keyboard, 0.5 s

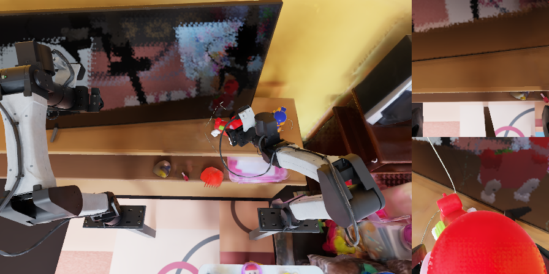R 124 763 457, -49 53 69, 82 2 57, 83. L -360 562 411, 1 89 45, 100 -1 -1, 98. Camera 1015, 1 88 47, 100 -1 0

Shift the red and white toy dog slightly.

R> a1 f1 s1 x26
